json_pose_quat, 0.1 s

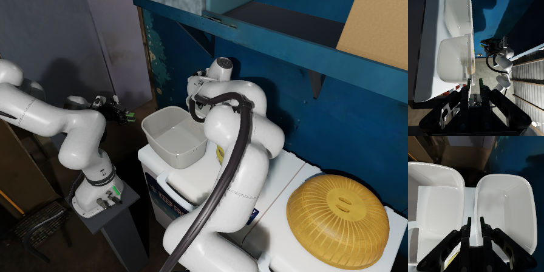R 570 241 218, 9 44 -89, 99 3 11, 28. L 302 488 163, 53 -85 -1, -1 -1 100, 26. Camera -192 -465 1014, 53 48 -70, 68 -74 0
{"right": {"position": [0.570, 0.241, 0.218], "rotation": [0.122, -0.669, -0.706, -0.196], "gripper": 0.028}, "left": {"position": [0.302, 0.488, 0.163], "rotation": [0.677, 0.683, 0.191, 0.198], "gripper": 0.026}}

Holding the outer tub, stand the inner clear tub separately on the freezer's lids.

{"right": {"position": [0.566, 0.233, 0.219], "rotation": [0.122, -0.670, -0.706, -0.194]}, "left": {"position": [0.297, 0.489, 0.163], "rotation": [0.670, 0.695, 0.185, 0.183]}}
